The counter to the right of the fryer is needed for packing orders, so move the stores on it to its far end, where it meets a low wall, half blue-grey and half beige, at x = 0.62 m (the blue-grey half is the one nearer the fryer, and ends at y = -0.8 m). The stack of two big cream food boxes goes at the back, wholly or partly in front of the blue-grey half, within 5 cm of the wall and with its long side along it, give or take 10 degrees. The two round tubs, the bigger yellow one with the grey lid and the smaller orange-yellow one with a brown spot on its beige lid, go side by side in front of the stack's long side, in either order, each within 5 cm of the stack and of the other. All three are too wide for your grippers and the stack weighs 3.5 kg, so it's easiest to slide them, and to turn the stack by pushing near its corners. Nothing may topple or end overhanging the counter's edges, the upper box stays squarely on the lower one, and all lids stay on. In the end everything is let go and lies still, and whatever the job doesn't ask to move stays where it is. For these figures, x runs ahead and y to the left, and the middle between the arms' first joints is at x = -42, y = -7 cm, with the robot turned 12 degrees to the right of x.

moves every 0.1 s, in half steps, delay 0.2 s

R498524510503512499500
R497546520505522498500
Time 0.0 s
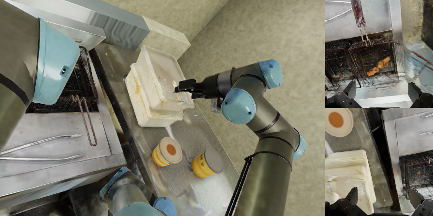C536 R590592385485589544404498471088 L443593342485588545405500468088

R494582534507538498500
R493596542507546498500
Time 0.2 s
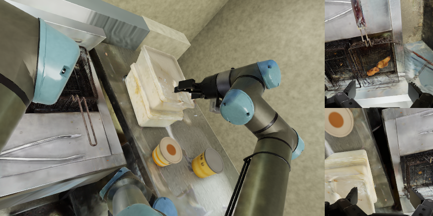C536 R590594386487588545403499475088 L443593342485588545405500468088

R490614550508556501500
R490616550509558499500
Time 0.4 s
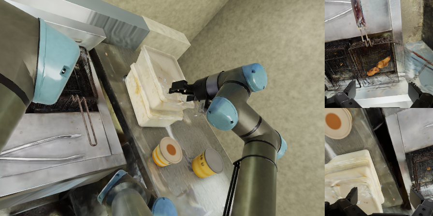C536 R589602390493587549401500487088 L443593342485588545405500468088

R490620550509558499500
R488620549510558497500
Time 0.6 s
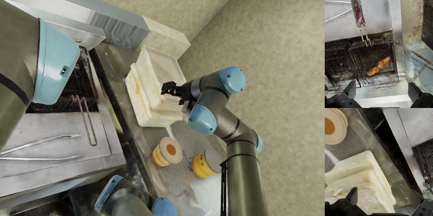C536 R588612394503586552400500505088 L443593342485588545405500468088

R486620550510558497500
R484618549510558497500
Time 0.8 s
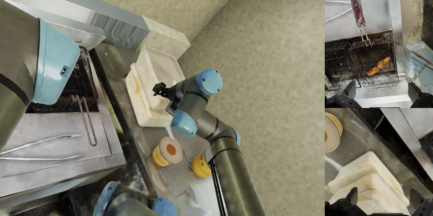C536 R588623399513584553403500523088 L443593342485588545405500468088

R481616551508558495500
R479616550508558495500
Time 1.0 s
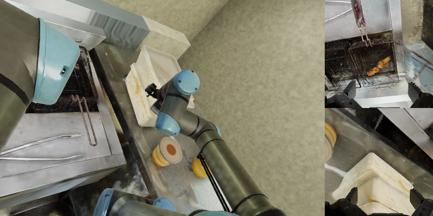C536 R586633403523582552409500541088 L443593342485588545405500468088

R476612553509558493500
R475610555510556491500
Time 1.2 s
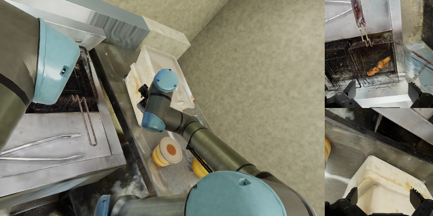C536 R585644408534580549418500557088 L443593342485588545405500468088

R478600554508552490500
R483594551508548490500
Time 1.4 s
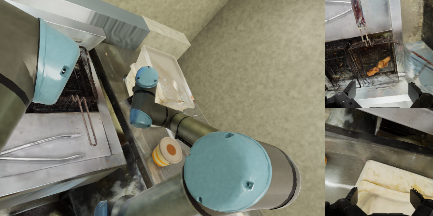C536 R583654413544578544430500571088 L443593342485588545405500468088

R488572545505538493500
R491558537505530493500
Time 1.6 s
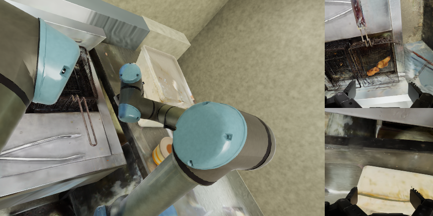C536 R581664418554576538442500582088 L443593342485588545405500468088

R495528519501516496500
R497514508501508498500
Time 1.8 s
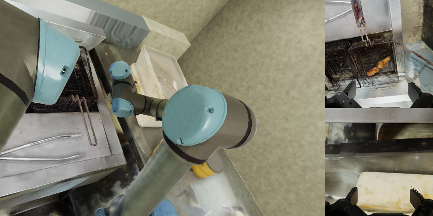C536 R579671422560573531454500589088 L443593342485588545405500468088

hold
hold
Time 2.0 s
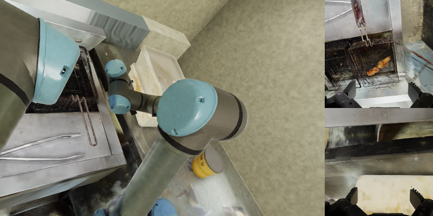C536 R579673423562573529457500590088 L443593342485588545405500468088

hold
hold
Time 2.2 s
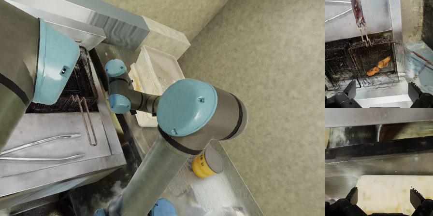C536 R579673423562573529457500590088 L443593342485588545405500468088

R520514514
R540528525
R558532532
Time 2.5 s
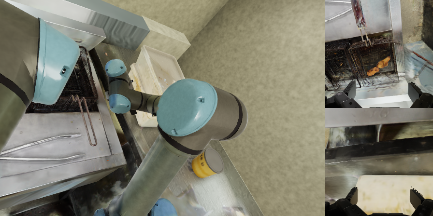C536 R579673424562573529457500590088 L443593342485588545405500468088

R557526530
R549514522
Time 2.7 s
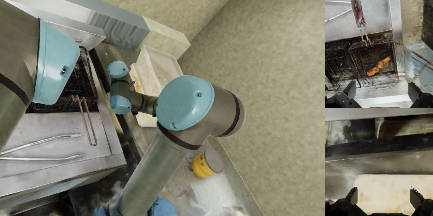C536 R585676427562573529457500590088 L443593342485588545405500468088

R541508517
R530502511500498500500
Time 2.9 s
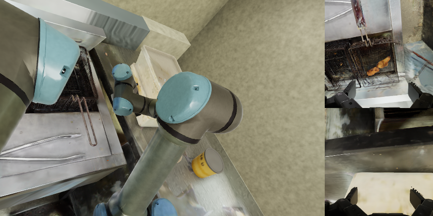C536 R588678429562573529457500590088 L443593342485588545405500468088

R527502508500496500500
R526502503500492500500
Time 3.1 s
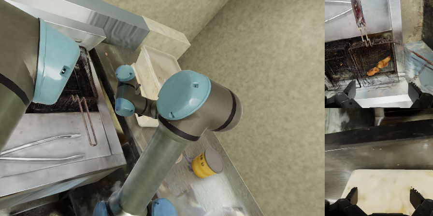C536 R592678431562573529457500590088 L443593342485588545405500468088

R529502502500490500500
R541500504500486500500
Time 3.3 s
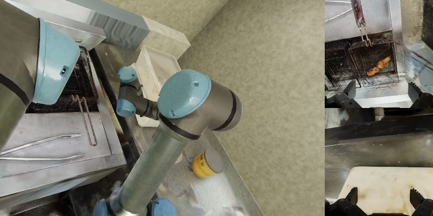C536 R594678431561573531456500590088 L443593342485588545405500468088

R547498507500484500500
R562498510501480498500
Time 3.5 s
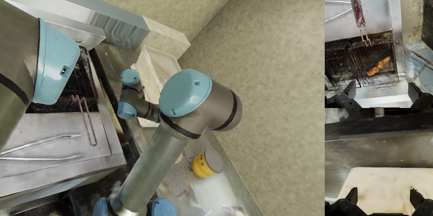C536 R596678432560573533453500588088 L443593342485588545405500468088

R568498512501476498500
R577498518500472500500
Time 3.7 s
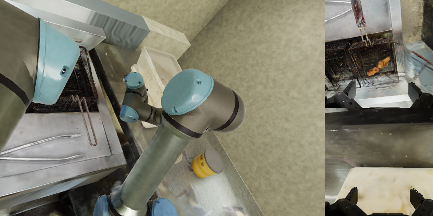C536 R601678432558573536448500585088 L443593342485588545405500468088

R576500519500472500500
R578500526500472500500
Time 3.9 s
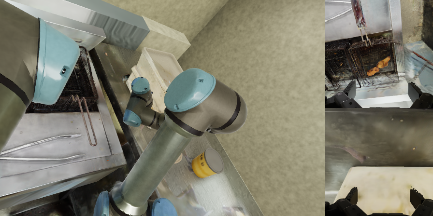C536 R607678434556572541441500581088 L443593342485588545405500468088

R575500528500472500500
R576500532500470500500
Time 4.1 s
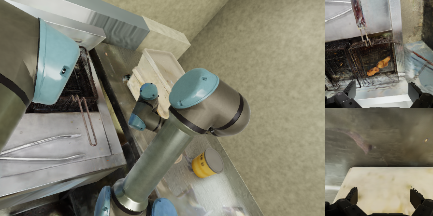C536 R616678436550573547432499574088 L443593342485588545405500468088

R573500533500470500500
R571500539501470498500
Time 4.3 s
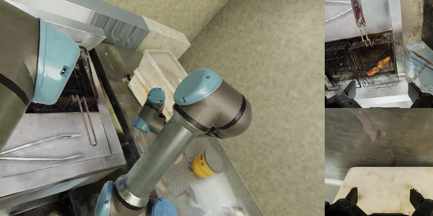C536 R621678439547573550427499569088 L443593342485588545405500468088

R568500540500472500500
R566498548500472500500
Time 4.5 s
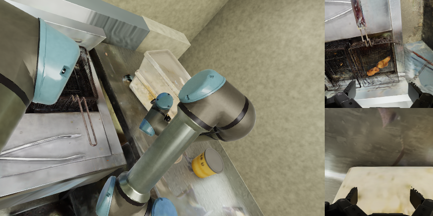C536 R627678442542573554421500561088 L443593342485588545405500468088

R565498549500472500500
R564500553501470498500
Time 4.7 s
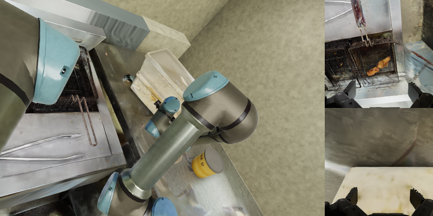C536 R633678445537573558416500554088 L443593342485588545405500468088

R562500553501470498500
R558500557500472500500
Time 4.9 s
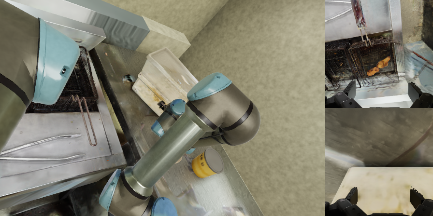C536 R639678450531573561411500546088 L443593342485588545405500468088

R553498560500472500500
R549500563500472500500
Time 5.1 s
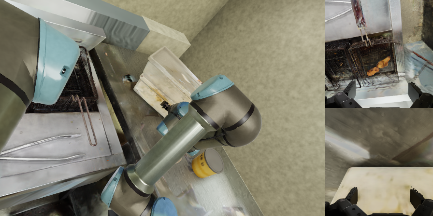C536 R644678455526573564407500537088 L443593342485588545405500468088

R549500563500470500500
R542500560500472500500
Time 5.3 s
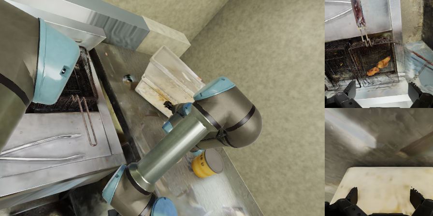C536 R649678461520573566404500529088 L443593342485588545405500468088

R537498556500474500500
R519500535500486500500
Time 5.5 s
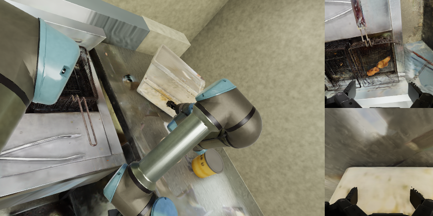C536 R654678468512573568402500518088 L443593342485588545405500468088

R509500516
hold
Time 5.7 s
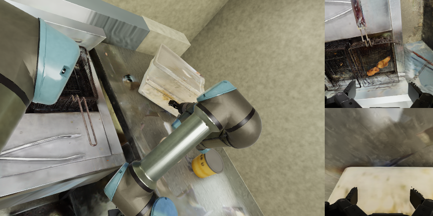C536 R656678471508573568401500512088 L443593342485588545405500468088

hold
hold
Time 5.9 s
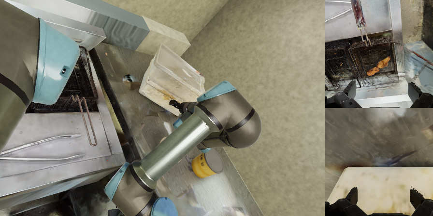C536 R657678472508573568401500511088 L443593342485588545405500468088

R505500508500496500500
R509500516501494498500
R514500526501490498500
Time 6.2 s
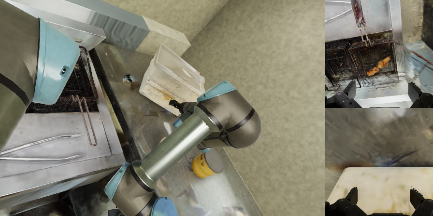C536 R657678472507573568401500511088 L443593342485588545405500468088

R514500531500488500500
R519498546500482500500
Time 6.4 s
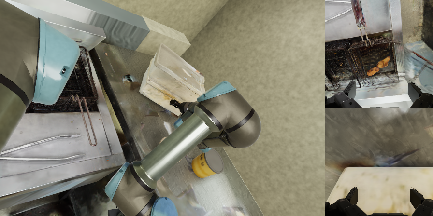C536 R658678474506573568400500509088 L443593342485588545405500468088

R522498555502478501500
R524498568502474501500
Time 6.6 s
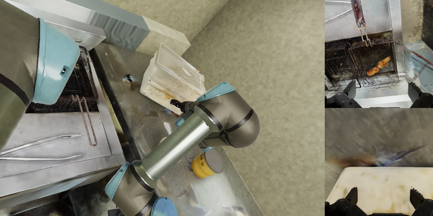C536 R659678477503573568400500505088 L443593342485588545405500468088

R522500572500474500500
R519500575500474500500
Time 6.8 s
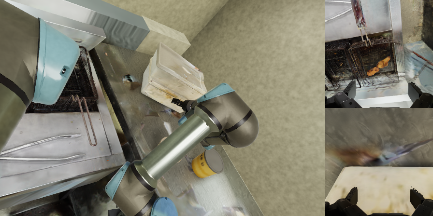C536 R662678484497572569400500496088 L443593342485588545405500468088

R516500572500474500500
R510500565500476500500
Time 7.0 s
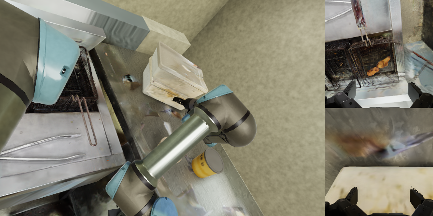C536 R664678491492573568401500487088 L443593342485588545405500468088

R506500558500478500500
R498500551500482500500
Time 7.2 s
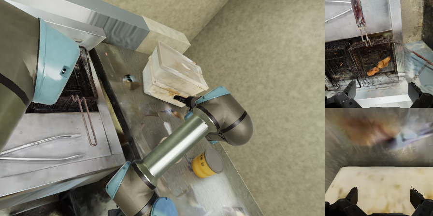C536 R665678495487573568402500481088 L443593342485588545405500468088

R490500545500484500500
R481500540500486500500
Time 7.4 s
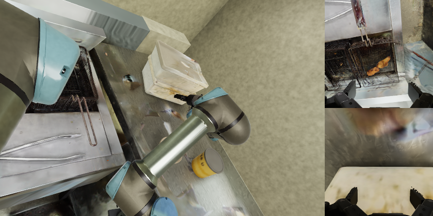C536 R666678500483573567403500475088 L443593342485588545405500468088

R474498537500486500500
R469498533500486500500
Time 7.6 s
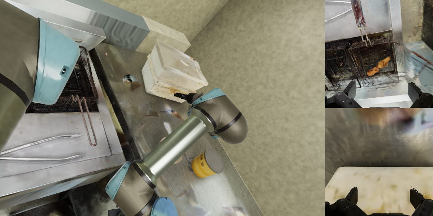C536 R665678505480573565405500470088 L443593342485588545405500468088

R463500531500486500500
R461500526500488500500
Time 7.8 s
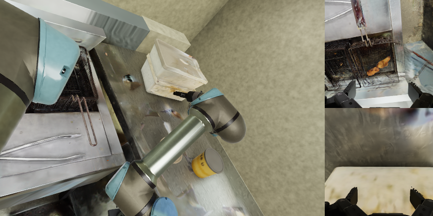C536 R663678508478573565406500467088 L443593342485588545405500468088

R459500525501490503500
R458500523499490502500
